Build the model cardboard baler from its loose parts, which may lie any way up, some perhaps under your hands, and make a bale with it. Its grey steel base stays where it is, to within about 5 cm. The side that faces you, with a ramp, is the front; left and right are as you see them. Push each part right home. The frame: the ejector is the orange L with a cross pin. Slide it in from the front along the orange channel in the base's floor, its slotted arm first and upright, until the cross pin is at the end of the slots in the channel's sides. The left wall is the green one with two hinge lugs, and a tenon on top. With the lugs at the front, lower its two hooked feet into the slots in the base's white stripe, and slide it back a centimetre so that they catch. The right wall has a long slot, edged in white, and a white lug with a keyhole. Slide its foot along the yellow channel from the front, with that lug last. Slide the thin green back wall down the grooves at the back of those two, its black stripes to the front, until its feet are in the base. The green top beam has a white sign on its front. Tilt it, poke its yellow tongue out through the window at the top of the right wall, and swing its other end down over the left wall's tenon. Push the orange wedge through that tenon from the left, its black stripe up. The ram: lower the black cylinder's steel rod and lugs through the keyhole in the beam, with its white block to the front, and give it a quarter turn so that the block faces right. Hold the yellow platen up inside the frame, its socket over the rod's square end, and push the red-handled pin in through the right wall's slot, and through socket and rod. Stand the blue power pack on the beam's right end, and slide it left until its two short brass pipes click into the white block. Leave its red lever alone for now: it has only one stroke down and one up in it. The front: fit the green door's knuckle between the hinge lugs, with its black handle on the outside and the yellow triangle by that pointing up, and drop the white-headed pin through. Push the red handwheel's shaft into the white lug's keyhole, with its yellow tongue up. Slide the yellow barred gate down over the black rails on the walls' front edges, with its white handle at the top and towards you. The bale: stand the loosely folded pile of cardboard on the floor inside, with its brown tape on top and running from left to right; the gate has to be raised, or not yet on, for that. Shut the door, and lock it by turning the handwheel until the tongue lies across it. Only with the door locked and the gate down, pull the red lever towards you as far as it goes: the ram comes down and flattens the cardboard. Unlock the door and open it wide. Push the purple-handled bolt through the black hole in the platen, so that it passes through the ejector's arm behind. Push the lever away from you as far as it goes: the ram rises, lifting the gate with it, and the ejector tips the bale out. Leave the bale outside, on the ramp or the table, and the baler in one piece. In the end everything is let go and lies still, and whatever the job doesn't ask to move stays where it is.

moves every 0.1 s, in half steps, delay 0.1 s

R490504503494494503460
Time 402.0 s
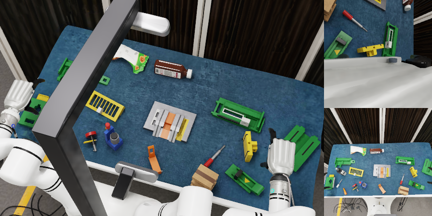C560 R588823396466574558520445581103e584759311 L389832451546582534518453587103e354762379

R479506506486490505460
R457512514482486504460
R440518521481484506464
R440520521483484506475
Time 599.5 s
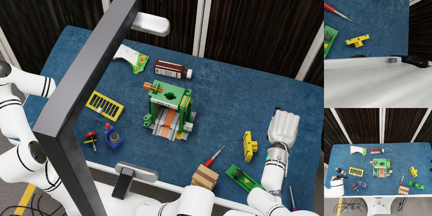C560 R592807410485584552527453584040e582748304 L422836449561572532424544547069e388746415

L437506512512506525500
L442512519516504522500
L437520526520506524500
L446520521514506521500
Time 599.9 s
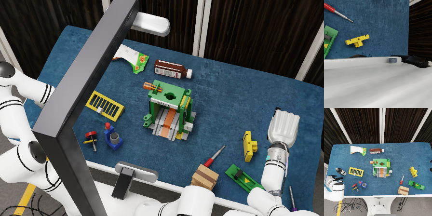C560 R592807410485584552527453584040e582748304 L410837453550577539420526554069e389749415

L459528528519506516500
L468534537525506512500
L473536528519506512500
L488530525517506508500
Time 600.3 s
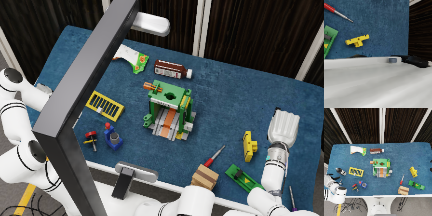C560 R592807410485584552527453584040e582748304 L403843459544576548420509560069e390758416

L498524524516506503500
L500524518514504501500
L499516512510502501500
L499514508
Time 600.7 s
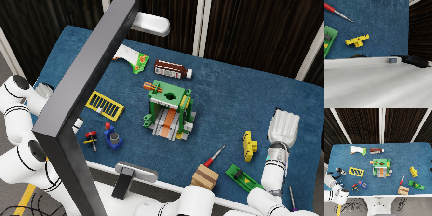C560 R592807410485584552527453584040e582748304 L403847464545571554422501563069e392765416

L501510510
L503510510502502500500
L505510509
L505510509
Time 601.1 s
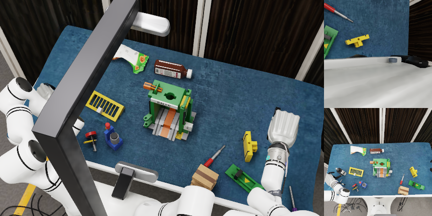C560 R592807410485584552527453584040e582748304 L403850465545571555423500563069e393768416

L503510508502500500500
L501506506
hold
hold
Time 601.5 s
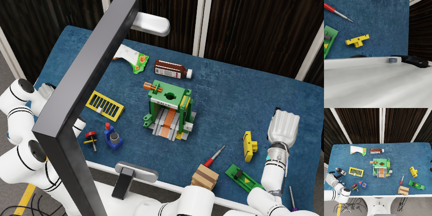C560 R592807410485584552527453584040e582748304 L404851466545570555423500563069e394770415

hold
L505508509
L510518517
L516522518
L513518515
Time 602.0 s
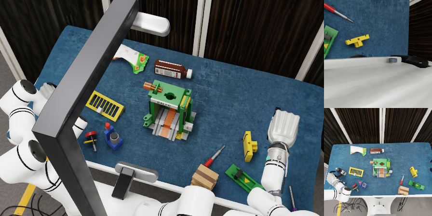C560 R592807410485584552527453584040e582748304 L405853469545570555423499564069e396771415

L511516511
L509512509
L509512509
L507510509
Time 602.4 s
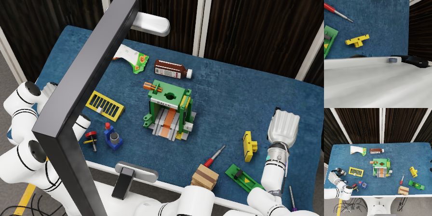C560 R592807410485584552527453584040e582748304 L407856471545570555423499564069e398774415

L507510509
L507510507
L506506505500500500462
L504502502500500500462
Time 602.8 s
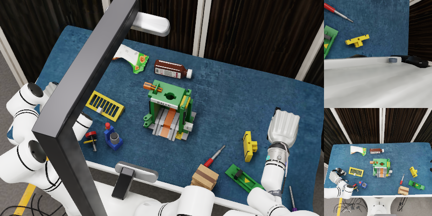C560 R592807410485584552527453584040e582748304 L408858472545570555423499564063e400775415

L502500500500500500482
L500500500500500500484
L500500500500500500484
L500500500500500500484
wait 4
R494498503506492505525 L500472500
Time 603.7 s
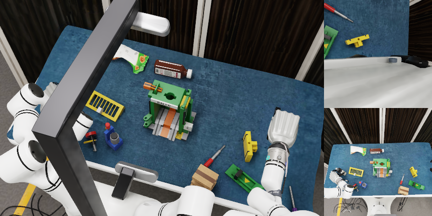C560 R592807410485584552527453584040e582748304 L408859472545570555423499564055e400774415

R485494509509484509525 L500444500
R468490517511480509515 L508428503507504489490
R449482527513476511505 L518434500508508477490
R460484522509480509500 L512460497506506480490
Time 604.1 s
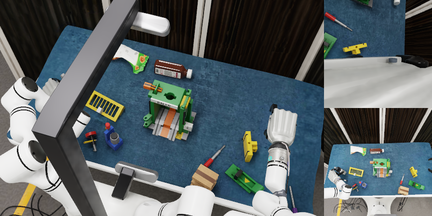C560 R587805413473579555522449583060e582749304 L411849472550567555425503566055e396768416

R460484524509484507500 L516466497506504482490
R449480529511482509500 L531466495506506478490
R437476534513478511500 L537462495506508476490
R441476535511480509500 L535464495506508476490
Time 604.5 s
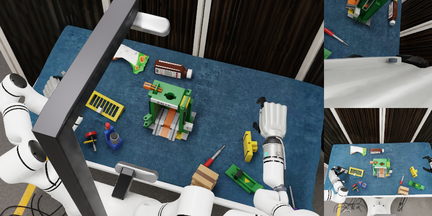C560 R577801418459572556515444582060e583752306 L416843470562556555429511569055e390763415

R438478537511480509500 L537466495506508476490
R434476536511480511500 L539466496506508476490
R456484524507486507500 L524476498505506484490
R456484524507488507500 L524476500503506484490
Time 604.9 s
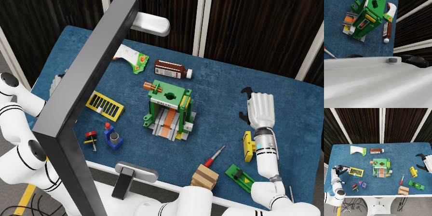C560 R566797424447565555508439579060e584756312 L423837469573544553435520574055e386760414

R449482529509486509500 L532472499504506480490
R435478534511480511500 L540466500504508476490
R456484524507486507500 L526476500503506484490
R454486524507488507500 L524476500503506484490
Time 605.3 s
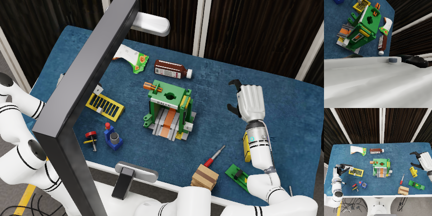C560 R556793430438558553504435576060e585759317 L430832469580533550442526577055e383758413

R445484529509486511500 L532472501502506480490
R433480534509482511500 L540468502502508476490
R454486522507486507500 L526476502501504484490e483498490
R454486522507486507500 L524476502501504484490
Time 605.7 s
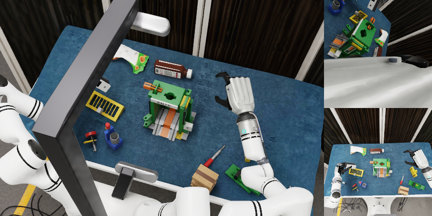C560 R546790435430551550501431572060e584763324 L436827468586521546449533580055e380756411

R445486529507486509500 L532470503502506478490
R431482534509482511500 L540466502502508476490
R452486522507486507500 L524476502501504484490
R454488522507488507500 L524476502499504484490
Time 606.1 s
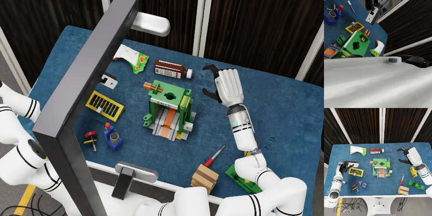C560 R535787440422544545498427569060e583768332 L442822469590509543457539582055e377756409

R443486527509486509500 L530472503500506480490
R429484532511482511500 L538466503500508476490
R450490521507486507500 L524476502501506484490
R450492521507486507500 L520476504501504484490
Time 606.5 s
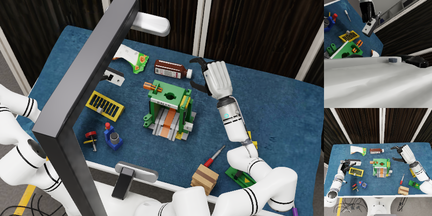C560 R525784445416537539496423564060e580772342 L449818468592497539466544583055e375755408

R441490527509484509500 L526470502500504478490
R425490529511480511500 L536464501500506474490
R450494518507488507500 L522476502499504484490
R452500518507488507500 L528472501500506480490
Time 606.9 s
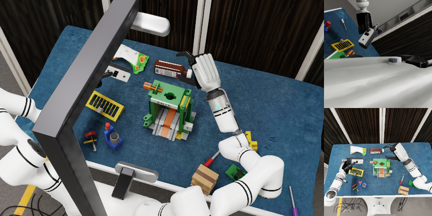C560 R514782450410529532495419559060e574777352 L454813468592484536476549584055e373756406

R444500521509482509500 L540458498499508468490
R434508518507486507500 L551448493500512462490
R443510513506492503500 L551450489498512462490
R469506505 L549452488497510464490
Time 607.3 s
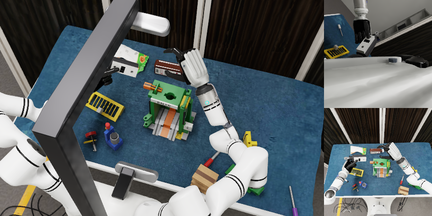C560 R505782454406523525494416554061e566781360 L462805467588465531492554584055e370760404

R488500501 L548452484497510464490
L529468491500506478490
L521474490500506480490
L521472490498506476490
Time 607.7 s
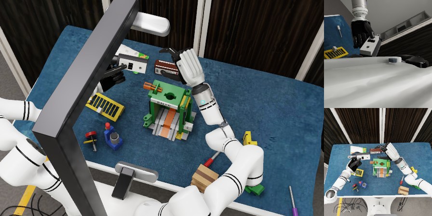C560 R502783454406523525494416554061e564782361 L470797465581448526509555583055e370766401

L526470484500506476490
L515482493501502486490
L511486495499502488490
L509484493499504486490
